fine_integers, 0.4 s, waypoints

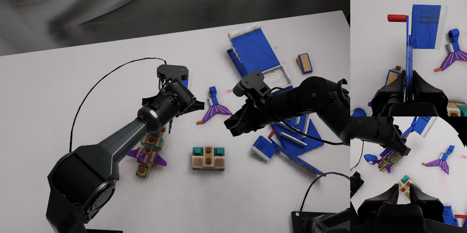R 260 -99 207, 18 62 -77, 58 -69 -42, 20. L 362 51 129, 39 11 -91, -12 -98 -17, 10. Camera -4 -1 843, 42 6 -91, -8 -99 -10
26048,-9915,20738,-24102,-7070,-4848,1973,36248,5122,12927,-29311,2282,-5833,1042

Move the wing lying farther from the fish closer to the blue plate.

26048,-9915,20738,-24102,-7070,-4848,1974,37189,4759,7858,-29083,1463,-5844,0
